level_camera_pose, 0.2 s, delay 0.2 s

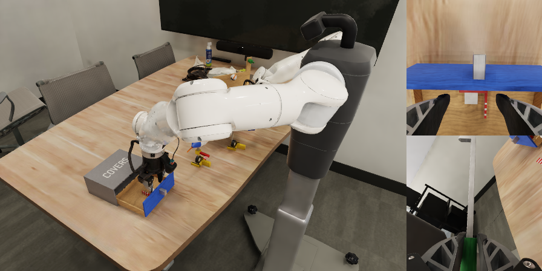R 236 555 958, -26 29 -92, -47 80 38, 14. L -169 670 682, -7 100 4, -46 0 -89, 51. Camera 744, 0 56 83, 100 0 0
R559639490474529408453580538014 L458667421493600504454500411051

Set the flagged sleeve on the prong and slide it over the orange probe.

R559639490474529408453580538000 L458668421493600504454501411050
